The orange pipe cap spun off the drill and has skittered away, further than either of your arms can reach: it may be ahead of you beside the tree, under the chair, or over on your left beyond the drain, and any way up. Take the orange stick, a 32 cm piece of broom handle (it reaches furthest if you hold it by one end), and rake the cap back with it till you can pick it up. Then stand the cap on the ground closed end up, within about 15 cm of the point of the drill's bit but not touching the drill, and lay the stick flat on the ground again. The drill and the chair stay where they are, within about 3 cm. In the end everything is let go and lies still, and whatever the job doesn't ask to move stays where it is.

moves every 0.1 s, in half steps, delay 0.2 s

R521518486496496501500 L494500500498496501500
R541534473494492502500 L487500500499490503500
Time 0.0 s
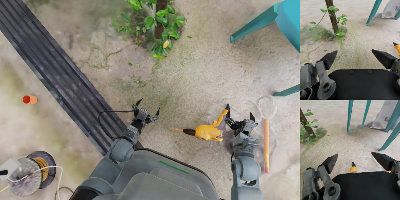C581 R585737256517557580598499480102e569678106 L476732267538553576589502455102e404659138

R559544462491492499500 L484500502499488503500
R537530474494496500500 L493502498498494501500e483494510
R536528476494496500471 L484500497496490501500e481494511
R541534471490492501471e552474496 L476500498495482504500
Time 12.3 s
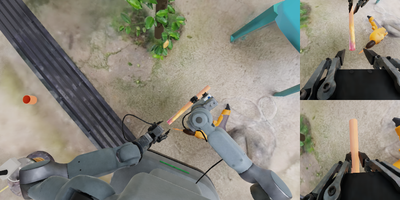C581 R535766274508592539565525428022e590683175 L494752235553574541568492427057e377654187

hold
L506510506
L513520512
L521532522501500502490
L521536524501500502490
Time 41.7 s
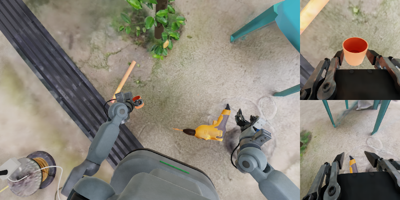C581 R593740252525575561585513449065e627647139 L448782271512596525594481528061e406681175

L513500493470482498490e506510566
L509502495470482498490
L510504492470482498490
L512504492470482498490e508502569
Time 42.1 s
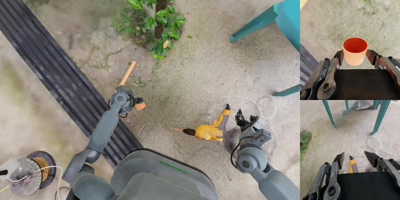C581 R593740252525575561585513449065e627647139 L450782267512599500589489545061e406683189

L513504493468482499490e498494577
L504508492468484501490
L512514487470484498490
L514518486472484499490e510494558
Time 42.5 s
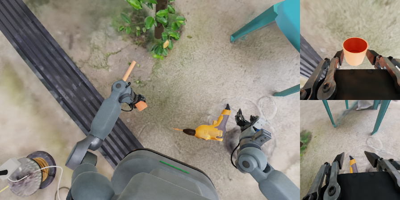C581 R593740252525575561585513449065e627647139 L453782265514597482583498556061e408683200

L511514490480488499490e493486551
L496514495492496501490
L499516496
L505516496e485486522
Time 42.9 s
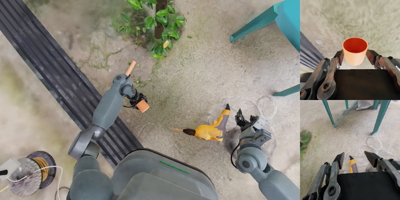C581 R593740252525575561585513449065e627647139 L455785263518593468577507563061e410683210

L507514495e478480527
L494514496
L501512496
L502506499e493490517
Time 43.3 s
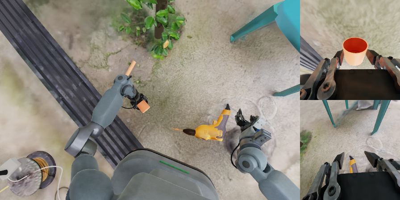C581 R593740252525575561585513449065e627647139 L456788262518593467577507563061e408680214

L504502499e491490516
hold
hold
hold
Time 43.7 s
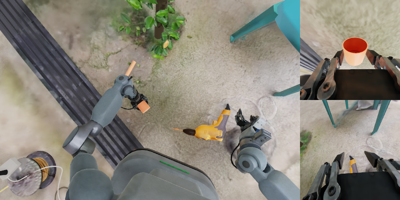C581 R593740252525575561585513449065e627647139 L456789262518593467577507563061e407679215

L502500499498500501522
L502500499498500501522
L500500500500500500520
L500500500500500500507
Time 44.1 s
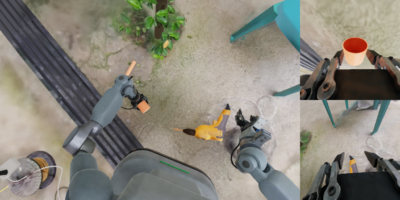C581 R593740252525575561585513449065e627647139 L456789262518593467577508563068e407679216

hold
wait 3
L498500501506500504500
L498500501510500509500
L502500499519504517500e471484491
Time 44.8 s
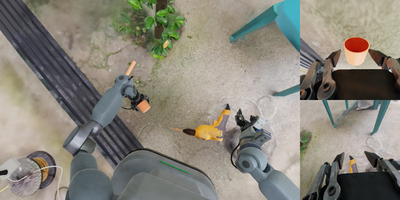C581 R593740252525575561585513449065e627647139 L456789262517593467577508564082e406679216

L504500499526506520500e468482488
L506498494527508522500
L509498490526506520500
L511498494526506520500
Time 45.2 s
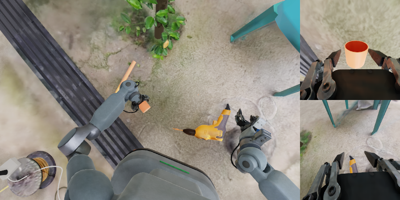C581 R593740252525575561585513449065e627647139 L454790263501599484576510564082e402677213

L512500492526506520500
L511500490527506522500
L509500488525506523500
L509500490524506521500e515512495
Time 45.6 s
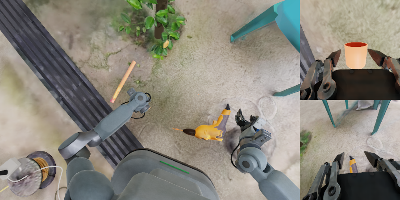C581 R593740252525575561585513449065e627647139 L454789264486599503576509564082e402678209

L507500491524506521500e520514495
L506500494525506523500
L511502494525504523500
L506504494525504523500
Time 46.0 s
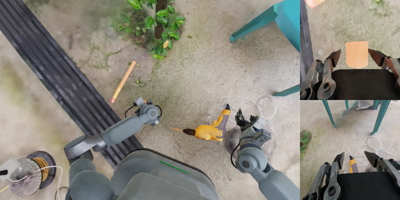C581 R593740252525575561585513449065e627647139 L454789264469592523577510563082e406681206

L502504495525506523500
L500504494526506525500
L502504493526504525500
L502504495525504523500e560530455
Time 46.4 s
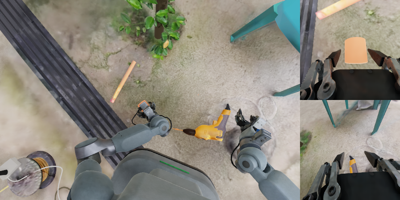C581 R593740252525575561585513449065e627647139 L454789264455579542577510563082e414686203

L499504496525504523500e565530445
L491510486512500515500
L488508490500498506500
L494500502
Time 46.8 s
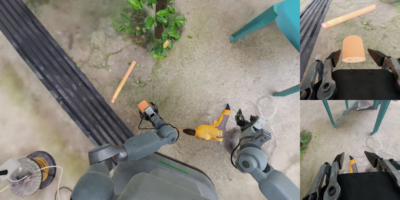C581 R593740252525575561585513449065e627647139 L456789264446562557577510563082e424691197

hold
hold
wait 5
L500500500500500500460
L500500500500500500460
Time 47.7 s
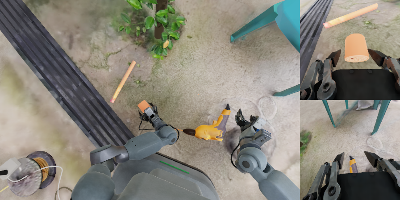C581 R593740252525575561585513449065e627647139 L455789263444561556576512563082e426691196

L500500500500500500460
L500500500500500500460
L500500500500500500460
L500500500500500500460
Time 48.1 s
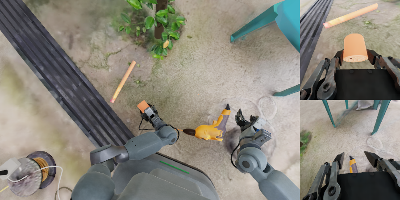C581 R593740252525575561585513449065e627647139 L455789263444561556576512563060e425691196

L506484494494500489490
L513468489487500477490
L518468491485500469490e443480459
L523478492482500466490e452480454
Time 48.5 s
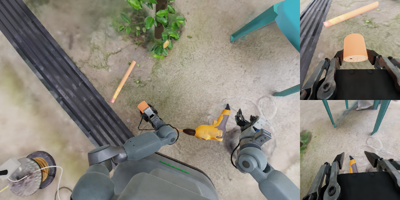C581 R593740252525575561585513449065e627647139 L455788262447566553577510563060e422690195

L516488486480496467490
L513486493482498468490
L516488492482498468490
L514488491480496469490
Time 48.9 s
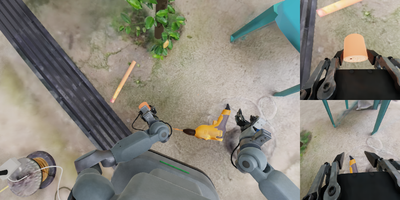C581 R593740252525575561585513449065e627647139 L459785260464583542578502563060e412686190

L516488492480496469490e469480484
L515488495480496469490e473482484
L515492488478496469490
L512492492480496473490
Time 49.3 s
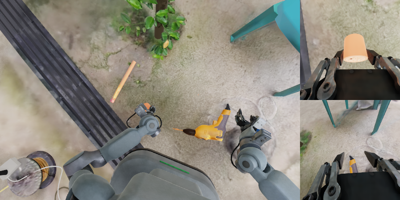C581 R593740252525575561585513449065e627647139 L463783257485595527576494565060e404681189

L516494490480496473490
L515496488477494472490
L512498487476494475490
L512498487476494475490
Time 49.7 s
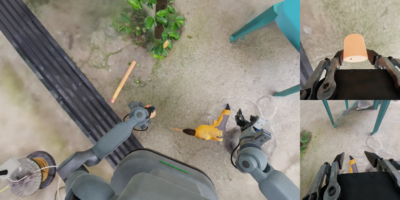C581 R593740252525575561585513449065e627647139 L469782253509599508571488569060e400679189

L517498488474494475490
L516500490475494477490
L519502487474492480490
L522504479472492480490
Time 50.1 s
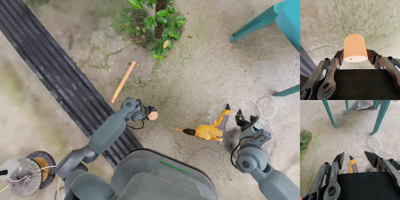C581 R593740252525575561585513449065e627647139 L473781249526596491567489573060e400679191

L528506477469494479490
L529508475470494481490
L529514479476494487490
L524516479482494492490
